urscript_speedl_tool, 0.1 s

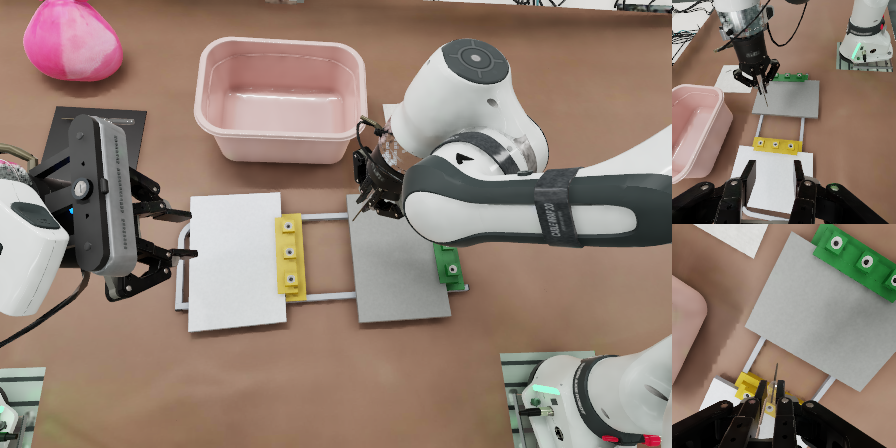R 121 686 317, -17 99 -1, 55 9 -83, 10. L -127 480 171, 55 80 24, 21 15 -97, 38. Camera 859, 9 92 37, 99 -10 0

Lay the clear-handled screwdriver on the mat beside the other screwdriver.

speedl(in_tool([-0.180, -0.149, -0.001, 0.58, -0.42, -1.49]), a=5) # right
rq_move(255) # right
speedl(in_tool([-0.026, -0.076, 0.010, -0.17, -0.01, -2.12]), a=5) # left
rq_move(139) # left
